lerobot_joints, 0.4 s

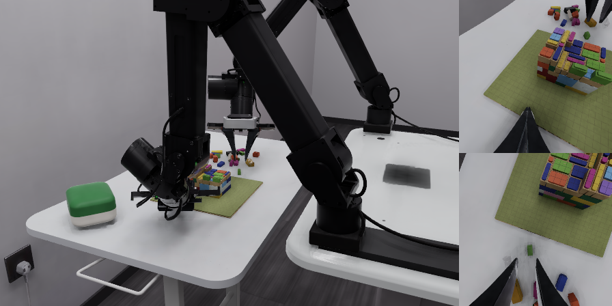R joints 27 120 71 -37 -25 -83, 304 -77 43, -15 41 -90, 94 34 0, 24. L joints -3 122 39 30 46 47, 346 156 16, 34 -75 -57, -91 -42 1, 0. Camera -72 841 409, 38 -86 -34, -91 -40 0
{"right_j1.pos": 26.7, "right_j2.pos": 119.6, "right_j3.pos": 70.6, "right_j4.pos": -36.8, "right_j5.pos": -24.6, "right_j6.pos": -83.5, "right_grip.pos": 27, "left_j1.pos": -2.9, "left_j2.pos": 122.5, "left_j3.pos": 38.8, "left_j4.pos": 30.1, "left_j5.pos": 46.2, "left_j6.pos": 46.7, "left_grip.pos": 0}

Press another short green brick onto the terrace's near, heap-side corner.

{"right_j1.pos": 27.0, "right_j2.pos": 121.0, "right_j3.pos": 71.8, "right_j4.pos": -37.5, "right_j5.pos": -23.6, "right_j6.pos": -86.5, "right_grip.pos": 27, "left_j1.pos": -2.9, "left_j2.pos": 122.5, "left_j3.pos": 38.8, "left_j4.pos": 30.1, "left_j5.pos": 46.2, "left_j6.pos": 46.7, "left_grip.pos": 0}
